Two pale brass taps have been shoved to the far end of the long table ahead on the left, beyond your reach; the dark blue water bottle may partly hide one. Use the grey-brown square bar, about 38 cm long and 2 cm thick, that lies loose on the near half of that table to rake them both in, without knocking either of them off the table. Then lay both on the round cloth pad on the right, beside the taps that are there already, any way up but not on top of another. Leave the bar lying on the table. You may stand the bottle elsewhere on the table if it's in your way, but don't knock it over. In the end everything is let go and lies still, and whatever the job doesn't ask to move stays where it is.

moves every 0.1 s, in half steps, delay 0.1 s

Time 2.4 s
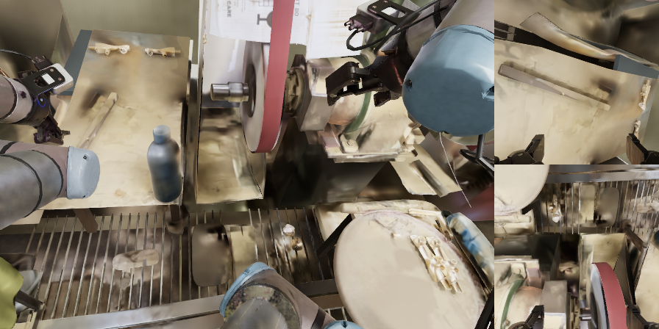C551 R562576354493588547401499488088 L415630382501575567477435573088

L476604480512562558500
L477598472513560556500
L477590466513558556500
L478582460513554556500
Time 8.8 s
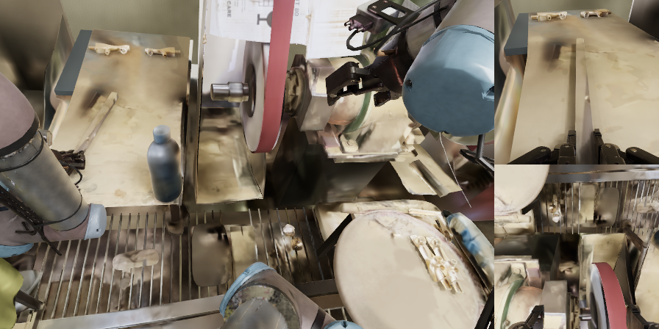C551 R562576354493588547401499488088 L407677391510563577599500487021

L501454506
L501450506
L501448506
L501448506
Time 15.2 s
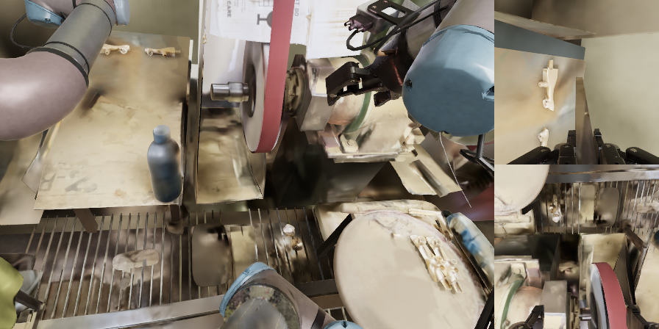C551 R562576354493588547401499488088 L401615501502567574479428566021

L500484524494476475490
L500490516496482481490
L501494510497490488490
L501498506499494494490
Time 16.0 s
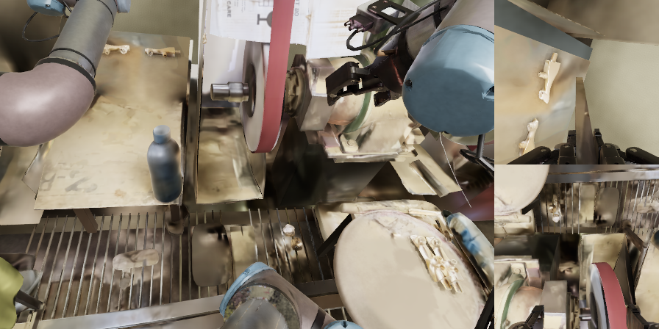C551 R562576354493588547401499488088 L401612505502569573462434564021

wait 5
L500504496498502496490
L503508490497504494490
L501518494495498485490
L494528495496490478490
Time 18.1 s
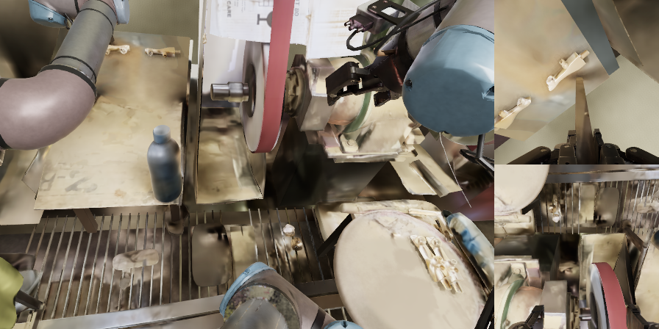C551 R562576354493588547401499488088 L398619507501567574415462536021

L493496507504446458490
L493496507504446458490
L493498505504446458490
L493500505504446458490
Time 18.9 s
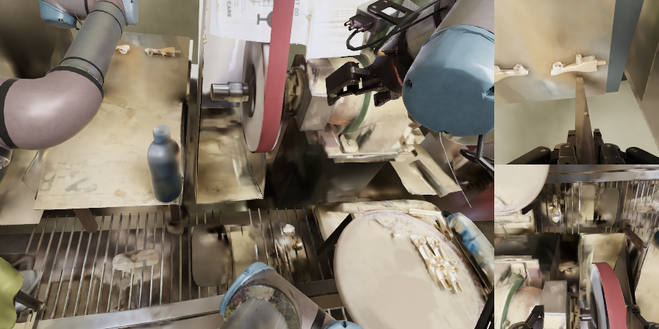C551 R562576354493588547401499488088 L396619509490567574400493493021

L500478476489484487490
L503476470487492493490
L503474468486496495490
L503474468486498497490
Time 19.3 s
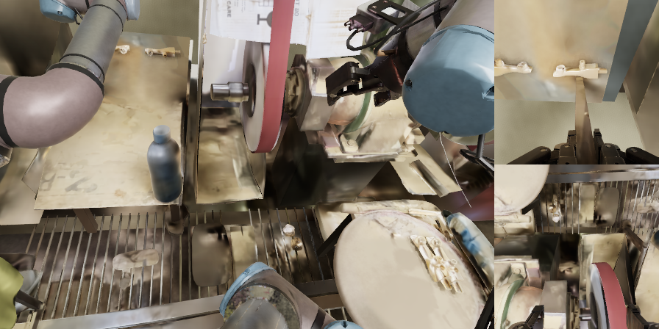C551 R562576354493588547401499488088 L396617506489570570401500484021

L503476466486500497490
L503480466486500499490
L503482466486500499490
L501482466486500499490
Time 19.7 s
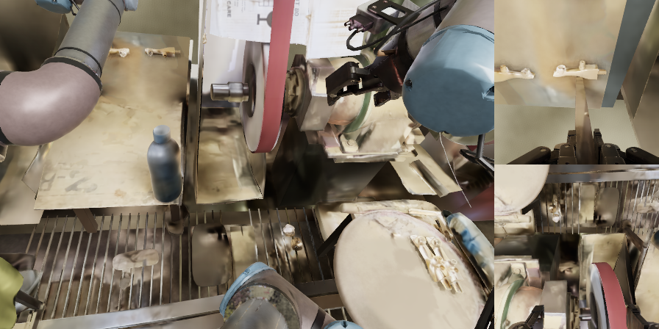C551 R562576354493588547401499488088 L397615502489574566401500484021

L503484466486500497490
L503484466486500497490
L500486464486500497490
L496484463486500497490
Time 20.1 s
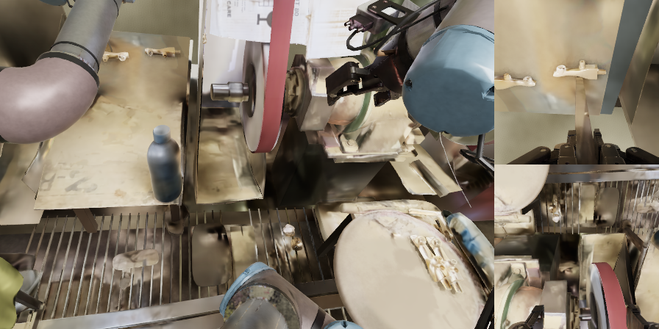C551 R562576354493588547401499488088 L397613499490578561401500484021

L486486462486500497490
L477488464488500499490
L472488463488500499490
L469484467490500499490
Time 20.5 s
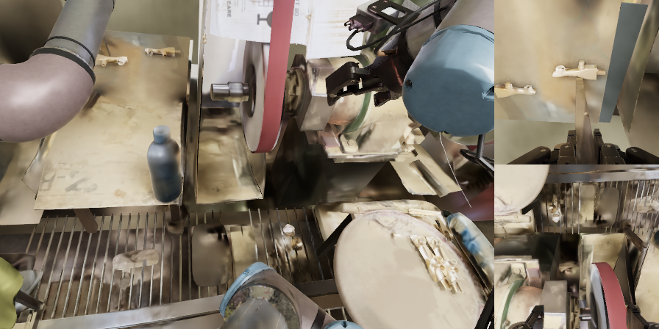C551 R562576354493588547401499488088 L396612494491582557401500484021

L467486465492500499490
L470490463
L470490459
L472494459
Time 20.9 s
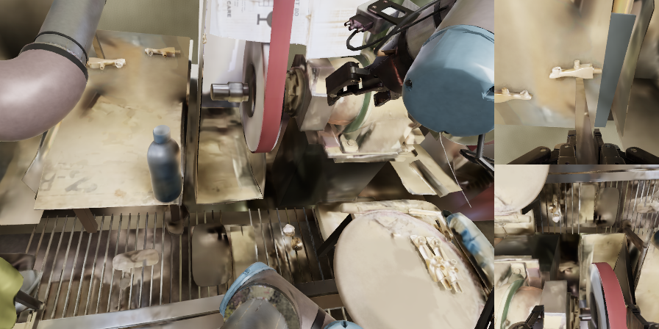C551 R562576354493588547401499488088 L393611490491584554401500484021

L476494457
L480494456
L490496455
L503496454
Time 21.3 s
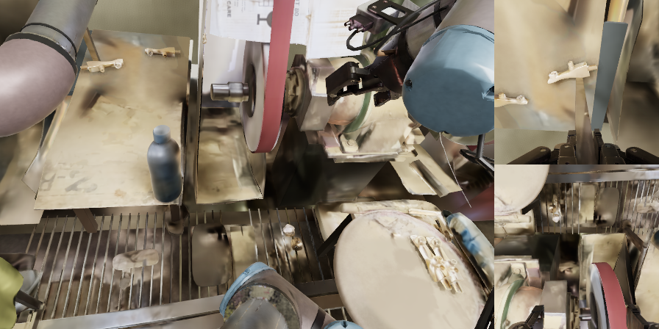C551 R562576354493588547401499488088 L390611486491584553401500484021

L511496453
L517496453
L521496454
L525496454
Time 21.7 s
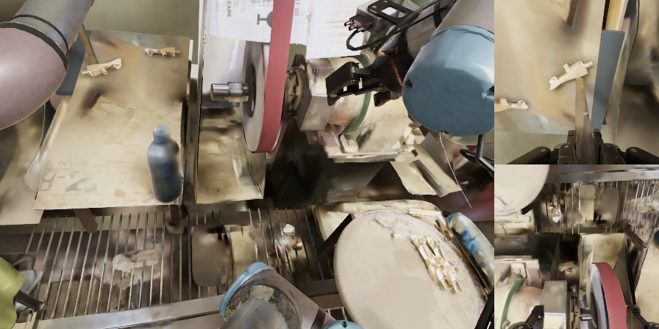C551 R562576354493588547401499488088 L390611480491584553401500484021

L525496454
L522496458
L522496458
L522496458
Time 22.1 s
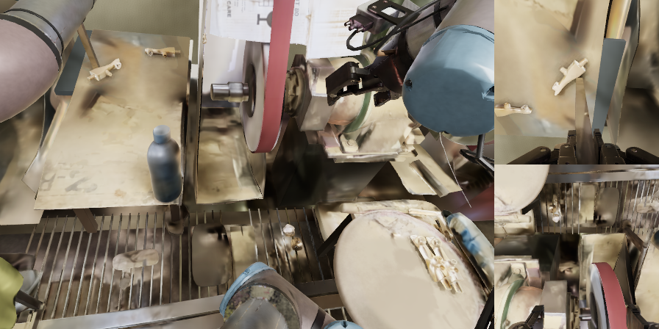C551 R562576354493588547401499488088 L393611475491584553401500484021

L524496456
L524496456
L520488462
L515480465
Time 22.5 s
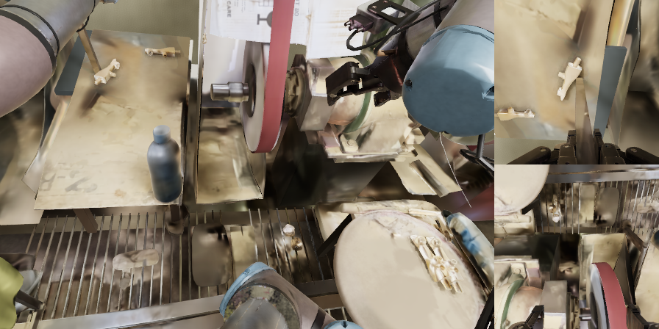C551 R562576354493588547401499488088 L396611470491584553401500484021

L506470477
L500462484
L495456491
L491452493
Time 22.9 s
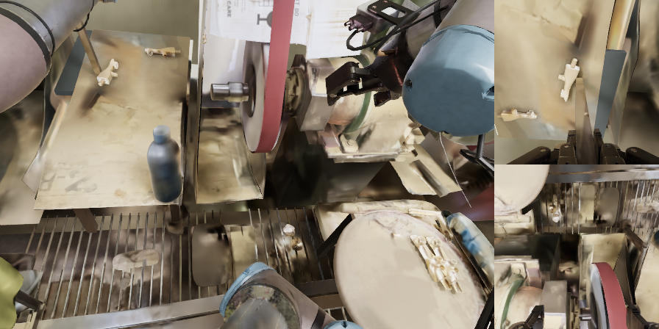C551 R562576354493588547401499488088 L397608467491584553401500484021

L488446497
L486444499
L486444499
L486448499
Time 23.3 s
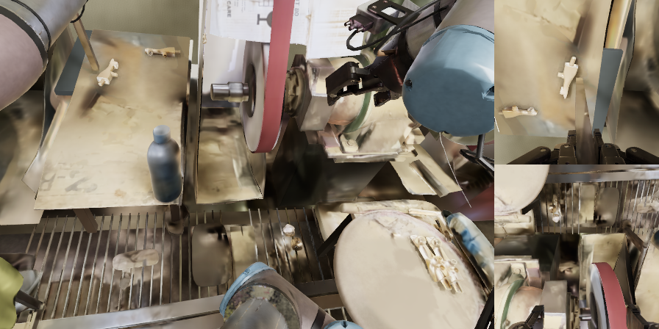C551 R562576354493588547401499488088 L396603467491584553401500484021

L490460499
L492472499
L496482500
L498490498
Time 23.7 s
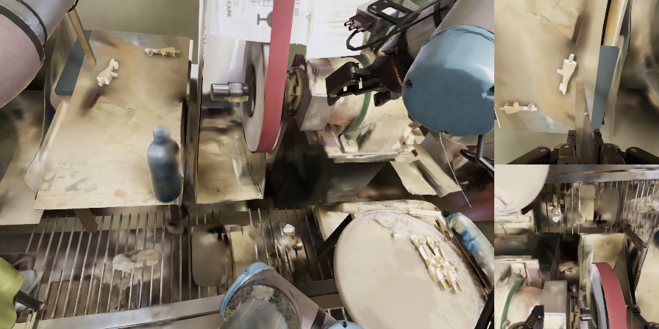C551 R562576354493588547401499488088 L395598467491584553401500484021

L498494498
L498496498
L498496498
L498496500
hold
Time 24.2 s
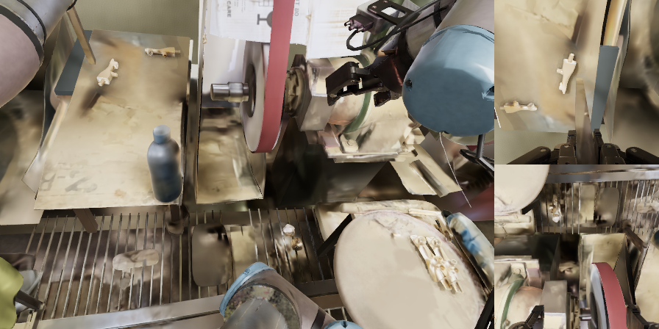C551 R562576354493588547401499488088 L395598466491584553401500484021

hold
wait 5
L502502502
L507504509500506502490
L514508517500514504490
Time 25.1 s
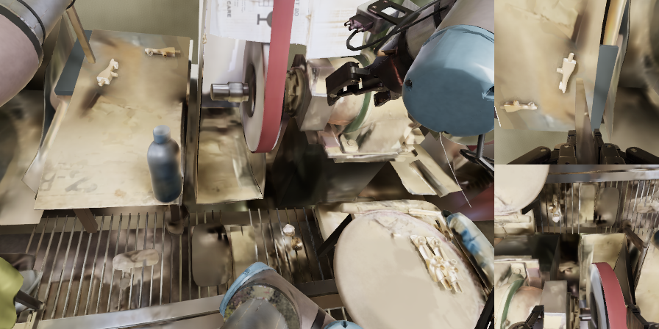C551 R562576354493588547401499488088 L394597466491584554401500484021

L525512531501526506490
L536518544503536510490
L545518555505548515490
L554520566508556517490
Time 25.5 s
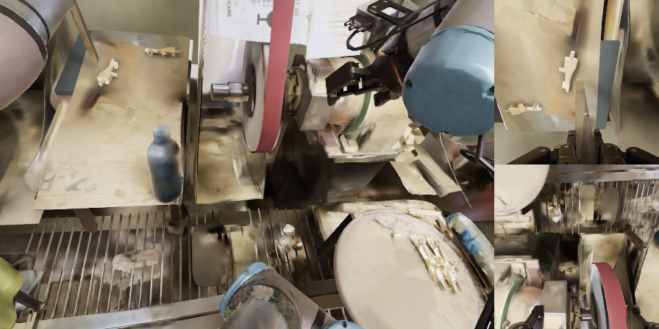C551 R562576354493588547401499488088 L397598469494584555400497493021

L561524574512566521490
L568526581514572525490
L576530584517578528490
L582532586519582530490
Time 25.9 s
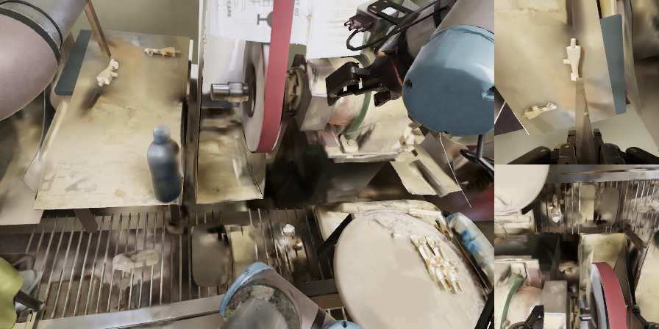C551 R562576354493588547401499488088 L404600478502581559402489518021

L586534587523586534490
L588534585525588537490
L590534581528588537490
L591536577530588539490
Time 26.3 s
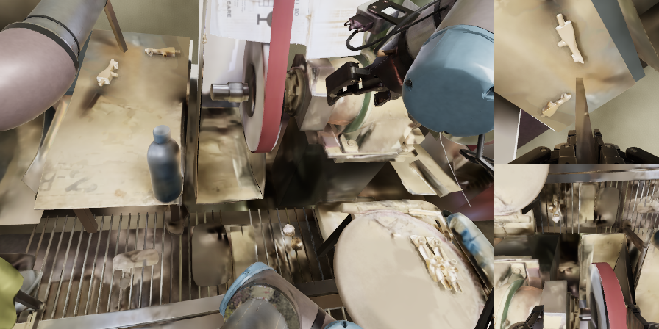C551 R562576354493588547401499488088 L413604488513577563417474549021

L591536571534586540490
L590536565536584540490
L587534559536580538490
L581532552536576538490
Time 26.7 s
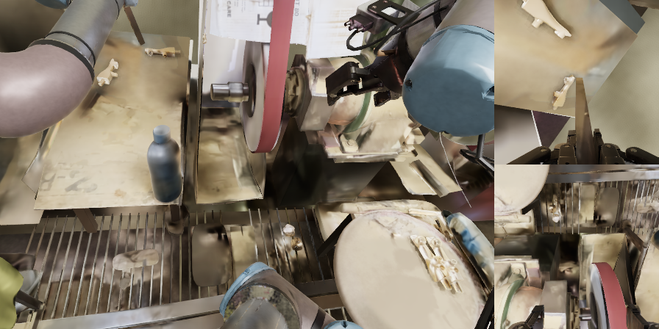C551 R562576354493588547401499488088 L424608497524571566445454569021

L576532546535570536490
L568530539533562531490
L561526532531554529490
L552524525528546525490
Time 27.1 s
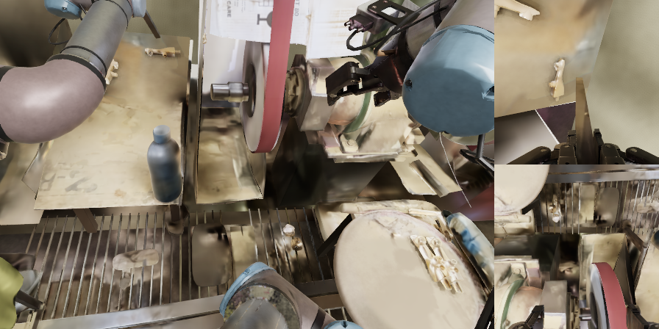C551 R562576354493588547401499488088 L433612503534566567474438574021

L542518518522536520490
L531514513517526514490
L521510508511516509490
L514506505506510505490
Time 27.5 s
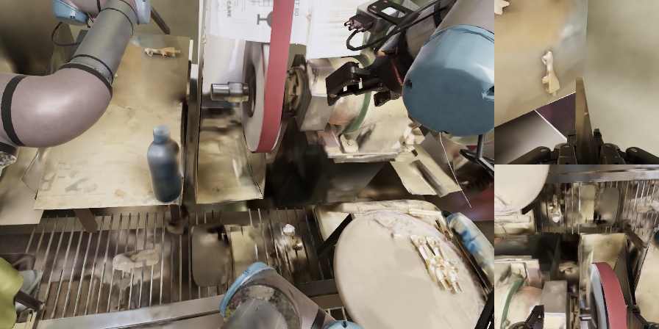C551 R562576354493588547401499488088 L438614505539562568492429570021

L508504503504506502490
L504504502
L502504500
L502504500
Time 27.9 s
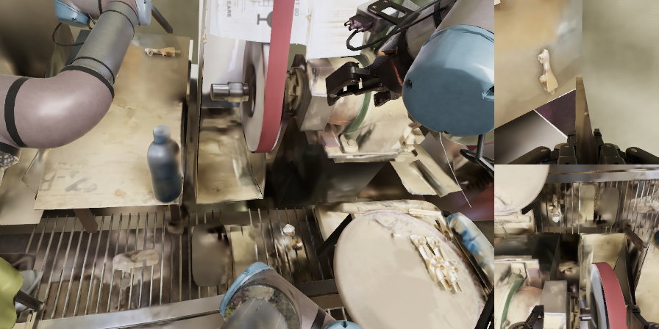C551 R562576354493588547401499488088 L439614506541561568495427569021

hold
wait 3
L500514502497494494490
L499524506493490489490
L499534508491486485490
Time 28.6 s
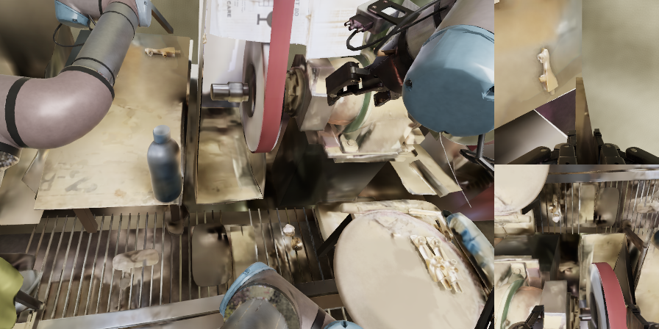C551 R562576354493588547401499488088 L440615506541561568495427569021

L499542510490484483490
L499544510490484481490
L499544510490484479490
L499544510488482477490
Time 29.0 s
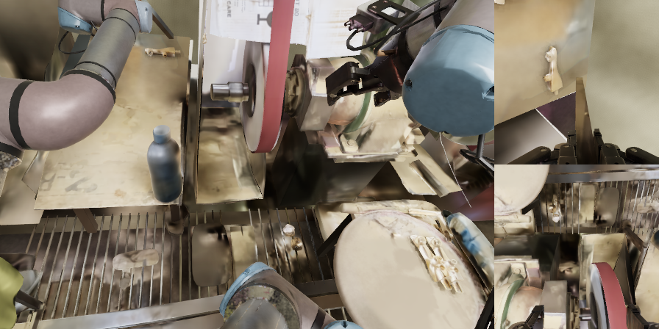C551 R562576354493588547401499488088 L440620507541561568486431571021

L499540510486478475490
L497528510485472468490
L497514512484466462490
L495502512482460458490
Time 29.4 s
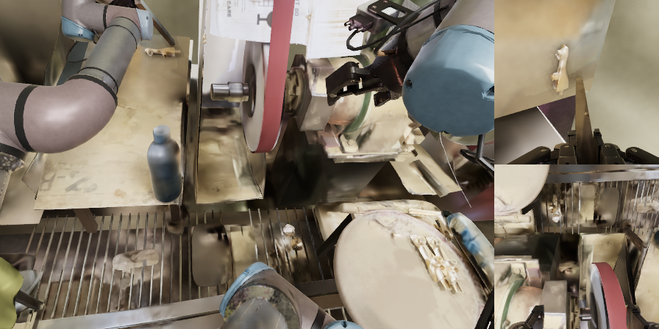C551 R562576354493588547401499488088 L440625508541560568470438573021

L493496513480456456490
L493490513480454456490
L495488514480452454490
L497486514480452456490
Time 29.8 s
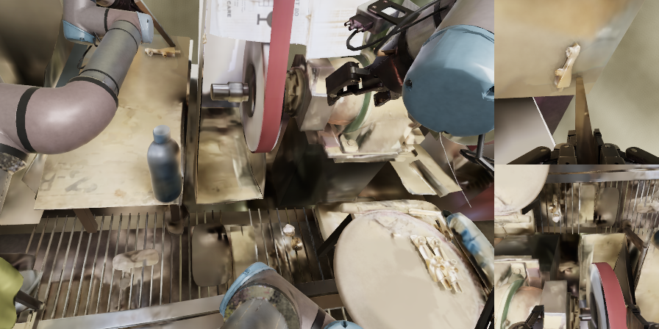C551 R562576354493588547401499488088 L439625509540559570450450570021

L497486514480452456490
L497490514480452456490
L497488514480450456490
L497488514480450456490
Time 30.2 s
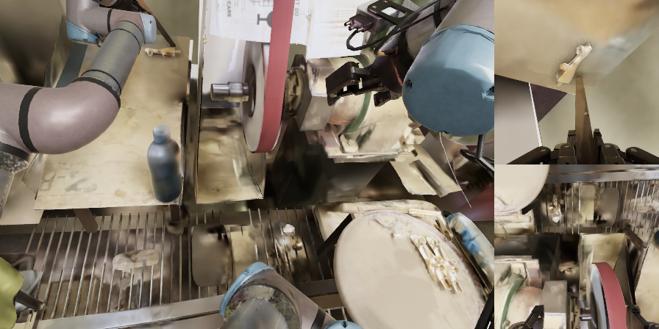C551 R562576354493588547401499488088 L438624511536558573426469560021

L497488512480450456490
L497490512480450456490
L497490512480450456490
L497488510480450456490
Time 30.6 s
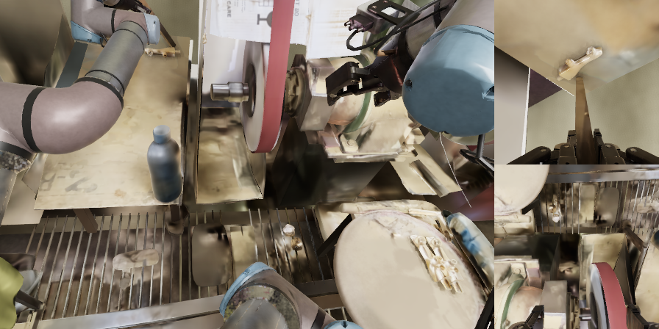C551 R562576354493588547401499488088 L438624512531558575413486547021

L495486508480448456490
L494480501479454464490
L494474495479458470490
L495470485480470482490
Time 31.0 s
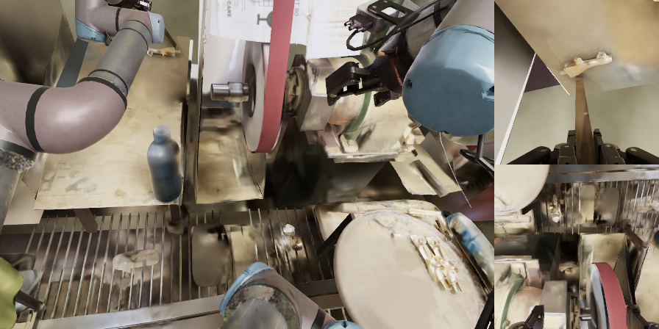C551 R562576354493588547401499488088 L437623513525560576404508526021

L496468480481480492490
L494466475482488500490
L495468473483494504490
L495470471483498506490
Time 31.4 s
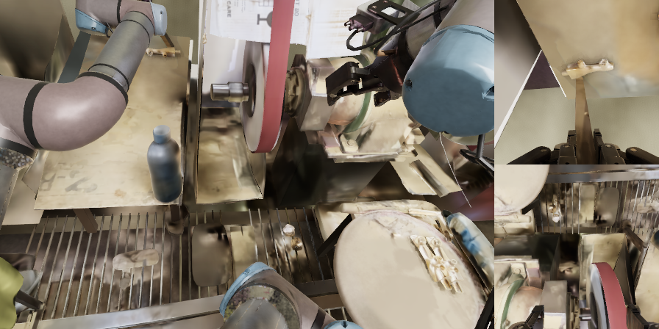C551 R562576354493588547401499488088 L437620511521565573402513517021

L495472469483498506490
L493472469485500507490
L493470469485500507490
L493472467485500507490
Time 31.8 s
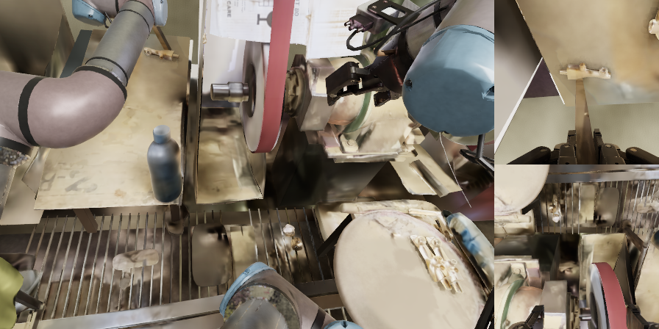C551 R562576354493588547401499488088 L436618508519570569402511516021

L493474467485500507490
L493474467485500507490
L491474467487500507490
L491476467487500507490
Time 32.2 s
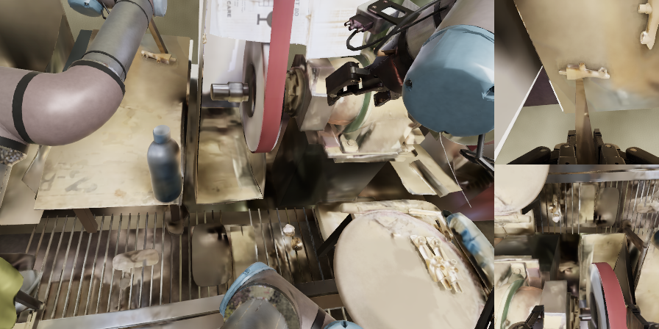C551 R562576354493588547401499488088 L435616504517575564402510515021

L491476467487500507490
L491480467485498505490
L491482467485498505490
L491482465485498505490
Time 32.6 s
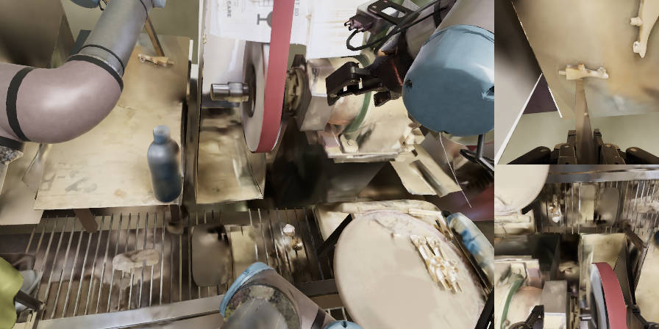C551 R562576354493588547401499488088 L434614501515578560401508514021

L491478465487500505490
L491478465487500505490
L491480465487500507490
L490486461489500505490
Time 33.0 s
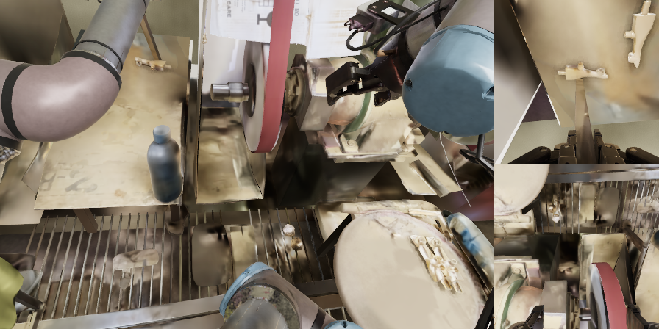C551 R562576354493588547401499488088 L433612496514582555401507514021

L488490459494500503490
L486490454
L486492454
L487492452
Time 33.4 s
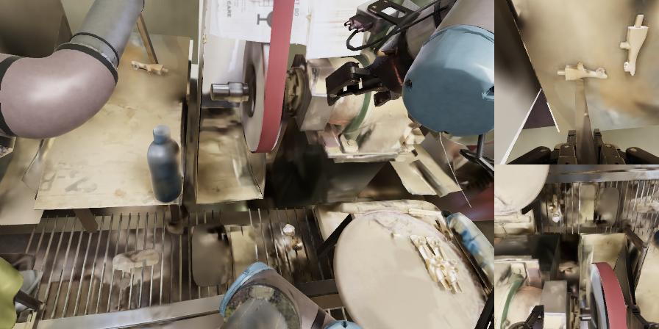C551 R562576354493588547401499488088 L433611492513584553401506514021

L491494451
L495494449
L499494450
L501494450
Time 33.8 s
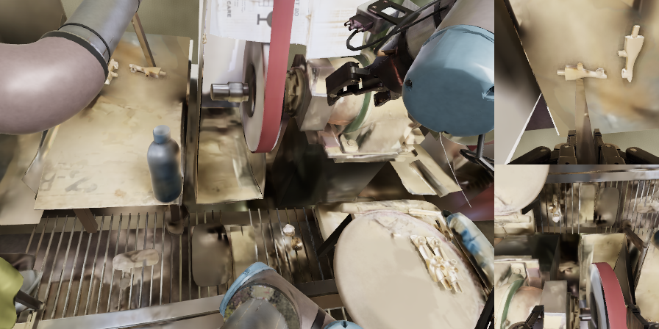C551 R562576354493588547401499488088 L431611487512584553401506513021

L505494450
L503494450
L501496450
L497496449500498502490
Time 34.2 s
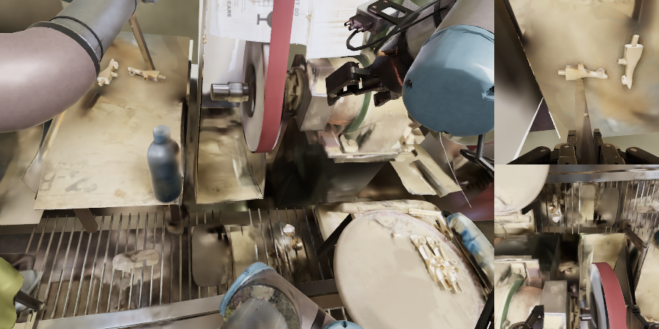C551 R562576354493588547401499488088 L432611481512584553401506514021

L497496449
L495494449
L495494449500498504490
L495494449
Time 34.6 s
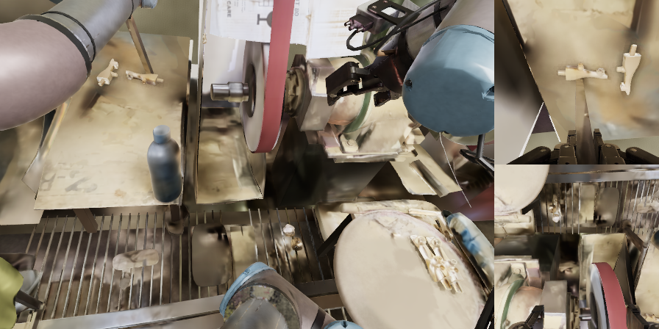C551 R562576354493588547401499488088 L431611475512584553401506513021

L495496449
L495496449
L495496449502498502490
L495496449
